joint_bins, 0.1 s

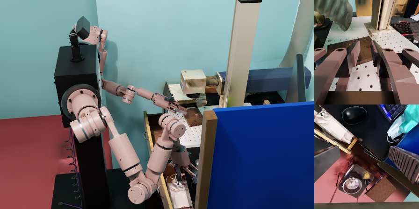R joints -73 53 121 -129 55 136 -16, 386 -447 154, 30 -2 -96, 62 -76 21, 81. L joints -78 -110 134 -100 65 47 -54, 499 151 76, 88 -23 -41, -26 -97 0, 22. Camera 108 -1491 1272, 12 82 -56, 99 -14 0

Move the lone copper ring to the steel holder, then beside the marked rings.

done
